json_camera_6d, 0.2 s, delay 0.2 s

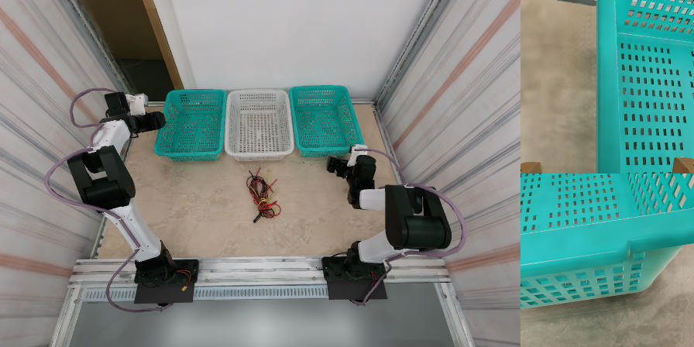R 329 -53 923, 5 -55 83, 99 12 2, 93. L -412 -207 937, 15 -29 94, 97 -13 -19, 53. Camera 851, -1 -49 -87
{"right": {"position": [0.329, -0.053, 0.923], "rotation": [0.105, -0.828, -0.550, 0.993, 0.116, 0.016], "gripper": 0.093}, "left": {"position": [-0.412, -0.207, 0.937], "rotation": [-0.179, -0.947, -0.266, 0.972, -0.129, -0.194], "gripper": 0.053}}

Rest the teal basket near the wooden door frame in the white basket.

{"right": {"position": [0.329, -0.053, 0.922], "rotation": [0.105, -0.828, -0.550, 0.993, 0.116, 0.016], "gripper": 0.093}, "left": {"position": [-0.406, -0.202, 0.975], "rotation": [-0.194, -0.946, -0.258, 0.970, -0.146, -0.195], "gripper": 0.044}}
